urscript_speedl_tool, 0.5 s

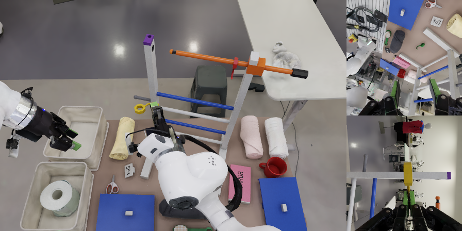R -64 702 494, -27 17 95, -4 -98 17, 5. L -311 740 390, 50 87 0, -43 25 86, 55. Camera 1233, 0 84 55, 100 0 0

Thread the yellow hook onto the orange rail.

speedl(in_tool([-0.061, 0.029, 0.075, -0.13, -0.20, 0.70]), a=5) # right
rq_move(254) # right
speedl(in_tool([0.001, 0.000, 0.000, 0.00, 0.00, 0.00]), a=5) # left
rq_move(95) # left
